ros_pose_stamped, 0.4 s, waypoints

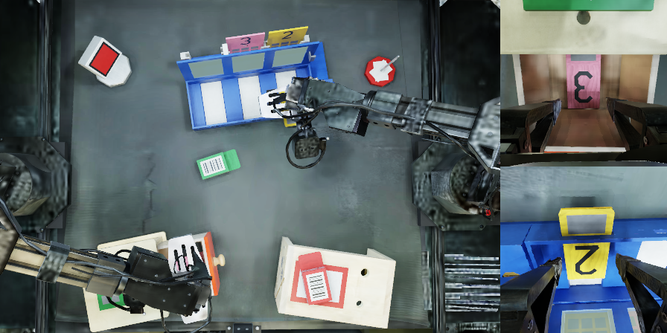R 183 -104 31, 17 3 -99, -15 99 1, 56. L -169 97 61, -2 11 -99, 98 19 1, 50. Camera -1 1 853, 5 -2 -100, 0 -100 2
right_pose: {position: {x: 0.1827, y: -0.1035, z: 0.0307}, orientation: {x: -0.077, y: 0.993, z: 0.009, w: 0.085}}
right_gripper: {position: 0.0564}
left_pose: {position: {x: -0.1689, y: 0.0966, z: 0.0615}, orientation: {x: -0.634, y: -0.771, z: -0.038, w: 0.042}}
left_gripper: {position: 0.0504}

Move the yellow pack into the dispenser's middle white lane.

right_pose: {position: {x: 0.1839, y: -0.1059, z: 0.0264}, orientation: {x: -0.068, y: 0.994, z: 0.004, w: 0.085}}
right_gripper: {position: 0.0319}
left_gripper: {position: 0.0496}
